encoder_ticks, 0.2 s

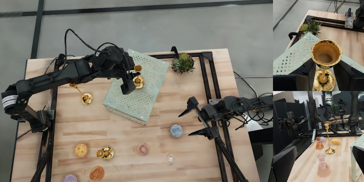R joints 6 7 3 6 -14 10, -66 -224 219, -34 94 4, 93 34 -16, 81. L joints 19 103 95 -29 4 5, 159 -33 285, 19 -79 -59, -97 -23 -1, 24. Camera -161 -13 995, 31 -2 -95, -6 -100 0
2120,2132,2077,2120,1892,2158,81,2264,3217,3125,1719,2095,2100,24

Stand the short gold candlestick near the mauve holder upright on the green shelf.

2120,2132,2077,2120,1892,2158,81,2264,3216,3113,1730,2095,2101,0
